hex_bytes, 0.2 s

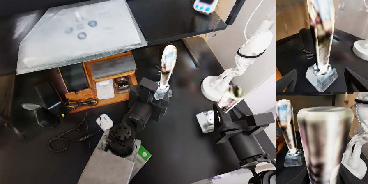R 240 419 213, -19 7 98, 98 1 19, 37. L 61 454 292, 48 21 85, 87 0 -49, 72. Camera 562, 0 85 53, 100 0 0

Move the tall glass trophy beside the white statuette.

800800800800800800FFF82F7DD92F80A8B080F330
